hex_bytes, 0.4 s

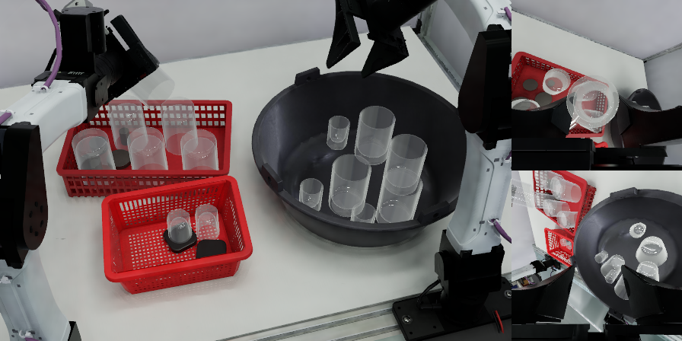R 156 646 865, -62 76 20, 77 52 37, 83. L -203 666 873, 11 39 92, 81 -56 14, 65. Camera 885, 0 72 69, 100 0 0

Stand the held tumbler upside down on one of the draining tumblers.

7EAA088615A47D66E719785F6FD8F28C87ABA71BC6
